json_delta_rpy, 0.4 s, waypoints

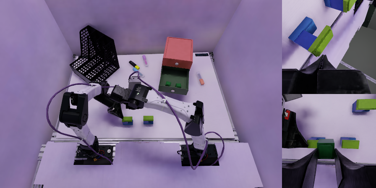R 205 63 214, 62 5 -78, 2 -100 -5, 31. L 186 142 89, -27 -77 -57, -18 -54 82, 0. Camera -185 8 952, 52 2 -86, 0 -100 -2

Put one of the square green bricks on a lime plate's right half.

{"right": {"position": {"x": -24.1, "y": 29.9, "z": -55.9}, "rotation": {"roll": -1.8, "pitch": -0.8, "yaw": -1.7}, "grip": 0.21}, "left": {"position": {"x": 0.0, "y": 0.0, "z": -0.2}}}
